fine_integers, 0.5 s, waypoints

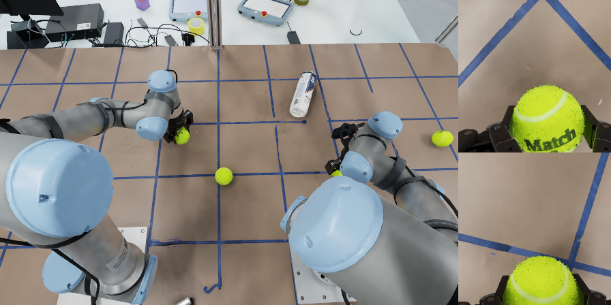R 298 -443 59, 0 -1 -100, 26 -96 1, 64. L 462 143 51, 0 0 -100, 71 -71 0, 64. Camera -27 -24 888, 44 -2 -90, -4 -100 1
29844,-44284,5897,31082,4165,44,6403,46162,14274,5113,28982,12038,-72,6355

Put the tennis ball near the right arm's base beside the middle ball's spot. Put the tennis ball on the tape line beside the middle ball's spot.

29843,-44282,5895,31080,4166,33,2483,42923,9196,4951,28996,12044,-73,2402
